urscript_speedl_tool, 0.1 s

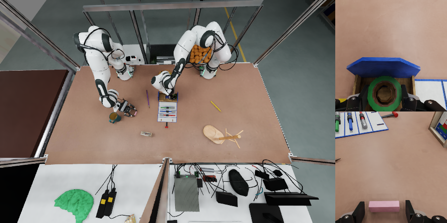R -383 1024 345, 72 65 -25, -33 0 -94, 64. L 55 995 532, 56 83 -2, -5 0 -100, 50. Camera 1039, -2 94 33, 100 2 0

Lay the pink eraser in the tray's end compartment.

speedl(in_tool([0.001, -0.005, 0.000, 0.00, 0.00, 0.00]), a=5) # right
rq_move(190) # right
speedl(in_tool([-0.008, 0.001, 0.013, 0.00, 0.00, 0.00]), a=5) # left
rq_move(226) # left
